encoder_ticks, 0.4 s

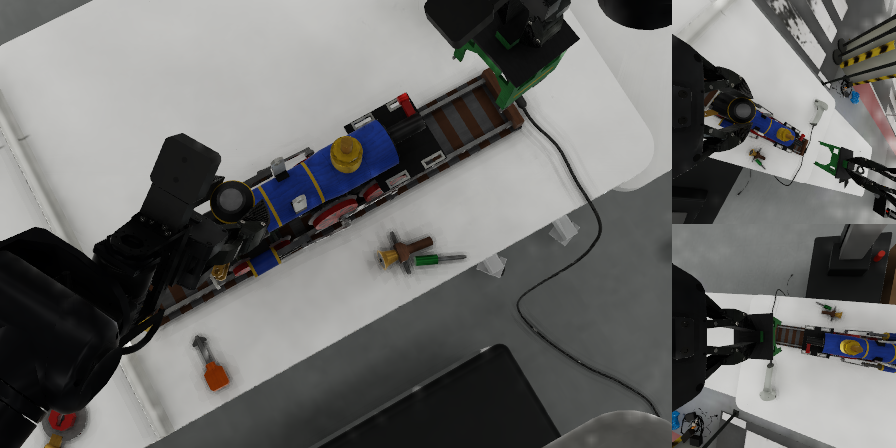R joints -103 -58 120 -106 -7 39 66, 458 -350 258, 1 -13 -99, 99 13 -1, 22. L joints -72 43 -91 -104 72 43 4, 462 15 202, 28 -51 -81, -88 -48 0, 49. Camera 216 34 1101, 18 -11 -98, -52 -86 0
877,1384,3410,847,1966,2491,2803,22,1223,2536,1010,862,2865,2535,2091,49

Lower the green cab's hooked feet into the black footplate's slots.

896,1483,3362,814,1911,2637,2794,0,1223,2536,1010,862,2865,2535,2091,6
